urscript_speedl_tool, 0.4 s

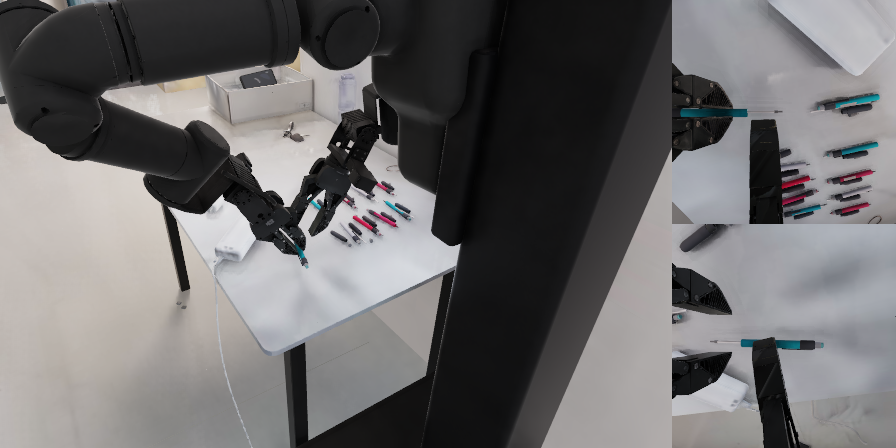R -69 548 845, -46 87 -16, -83 -49 -29, 43. L -76 559 791, 37 83 41, 83 -50 27, 11. Camera 617, 1 54 84, 100 -1 0

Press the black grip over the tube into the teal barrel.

speedl(in_tool([-0.020, -0.094, -0.035, 0.48, 0.11, -0.40]), a=5) # right
rq_move(152) # right
speedl(in_tool([0.000, 0.000, 0.000, 0.00, 0.00, 0.00]), a=5) # left
rq_move(255) # left
